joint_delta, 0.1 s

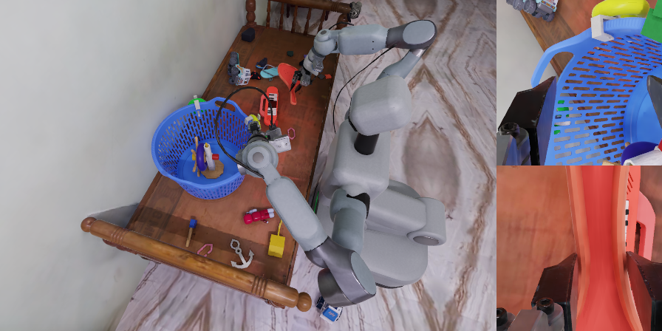R joints -42 -56 -1 117 41 24 -49, 332 -418 228, 33 11 -94, 90 26 34, 27. L joints 76 31 -77 -103 -59 -19 63, 393 81 460, 25 -76 -60, -44 46 -77, 48. Camera 241 638 1180, 16 -49 -86, -95 -31 0

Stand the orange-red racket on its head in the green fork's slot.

R507492539533537451510473 L489488508476486558469499
